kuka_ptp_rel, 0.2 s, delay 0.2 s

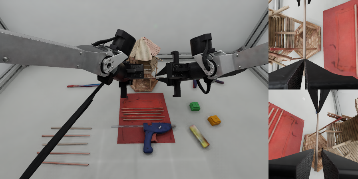R joints 12 110 62 5 -31 -79, 443 -103 121, 49 64 -59, 76 1 65, 16. L joints -36 116 80 -13 -9 63, 442 12 120, 62 -26 -74, -77 0 -64, 3. Camera 37 -3 475, 69 0 -72, -1 -100 -1

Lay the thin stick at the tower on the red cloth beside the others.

R: PTP_REL {A1 -0.21, A2 1.79, A3 2.80, A4 -1.08, A5 -0.08, A6 -0.26}
R: GRIP(0.0)
L: PTP_REL {A1 0.79, A2 1.41, A3 2.57, A4 -1.03, A5 0.47, A6 0.61}
L: GRIP(0.0)
